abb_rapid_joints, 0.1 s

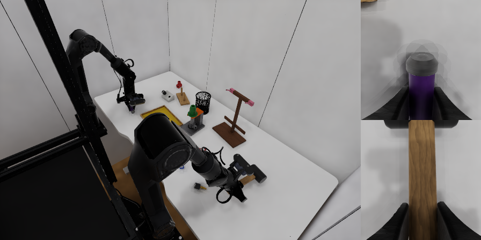R joints -8 88 -23 14 -8 -13, 300 -352 57, 59 -10 -80, -17 -99 0, 22. L joints 6 96 -37 6 35 100, 222 340 17, -7 7 -100, -98 17 8, 17. Camera -83 -512 696, 46 59 -67, 79 -61 0
T_ROB_R: MoveAbsJ [-8.4,88.5,-23.3,13.7,-7.8,-12.9], vmax, fine, tool0;
T_ROB_R: g_MoveTo 21.9;
T_ROB_L: MoveAbsJ [5.6,96.3,-36.6,6.3,35.5,99.5], vmax, fine, tool0;
T_ROB_L: g_MoveTo 16.7;

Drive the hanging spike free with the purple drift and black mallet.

T_ROB_R: MoveAbsJ [-8.3,88.3,-22.9,14.5,-8.0,-13.3], vmax, fine, tool0;
T_ROB_R: g_MoveTo 0.0;
T_ROB_L: MoveAbsJ [5.6,96.3,-36.7,6.3,35.5,99.5], vmax, fine, tool0;
T_ROB_L: g_MoveTo 0.0;
